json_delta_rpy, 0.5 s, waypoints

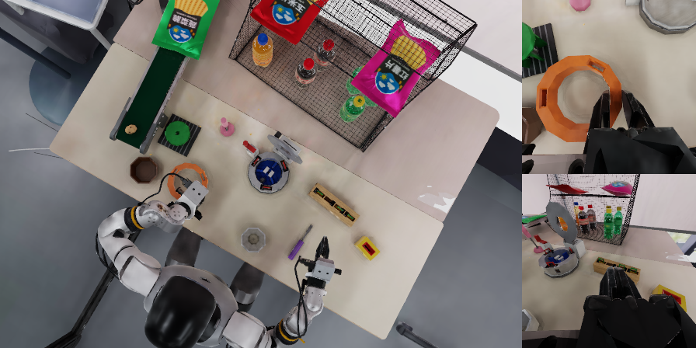R 277 -232 153, 92 22 -31, 23 -97 1, 0. L 228 145 43, 56 -7 -82, -21 -98 -6, 16. Camera 263 -42 1268, 8 4 -100, 47 -88 0

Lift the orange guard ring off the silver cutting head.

{"right": {"position": {"x": 0.0, "y": -0.1, "z": 0.1}}, "left": {"position": {"x": -1.3, "y": 0.6, "z": -13.4}, "rotation": {"roll": -1.4, "pitch": 0.3, "yaw": -0.5}, "grip": 0.00}}
